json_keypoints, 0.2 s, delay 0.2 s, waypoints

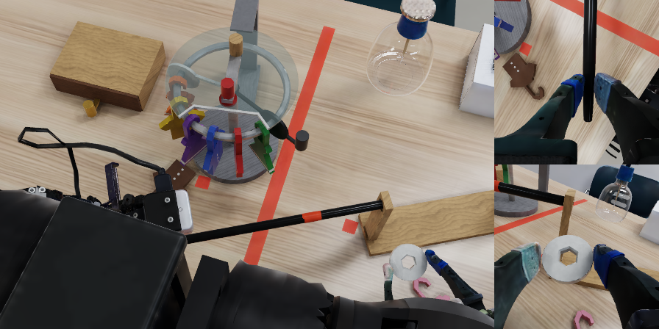R 228 -189 94, 84 55 -4, 54 -81 21, 43. L 159 85 112, 38 -44 -81, -86 -48 -14, 10. Camera -49 -77 800, 43 14 -89, 31 -95 0
{"right": {"points": [127.8, -254.6, 99.7, 211.0, -163.4, 87.9, 245.3, -214.8, 100.9]}, "left": {"points": [113.9, 137.8, 209.4, 146.2, 77.7, 109.5, 172.5, 92.4, 113.8]}}

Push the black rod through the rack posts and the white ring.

{"right": {"points": [148.0, -256.1, 118.1, 245.4, -189.6, 93.8, 255.5, -204.0, 103.2]}, "left": {"points": [116.9, 131.6, 210.6, 153.7, 73.9, 111.5, 171.1, 83.5, 114.4]}}
